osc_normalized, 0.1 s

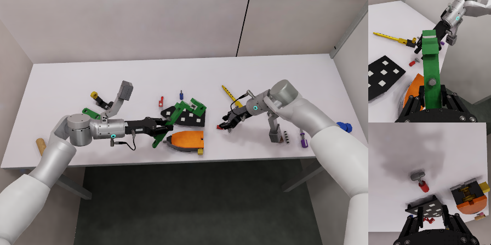R 573 -143 66, 10 54 -83, -89 42 17, 31. L 513 51 160, 20 -93 -29, -79 -33 52, 26. Camera 147 -7 867, 47 1 -88, 0 -100 -1

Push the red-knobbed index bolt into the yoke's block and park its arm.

[0.004, -0.010, -0.012, -0.107, -0.017, 0.095, 0.17, 0.000, 0.000, 0.000, 0.000, 0.000, 0.000, 1.00]
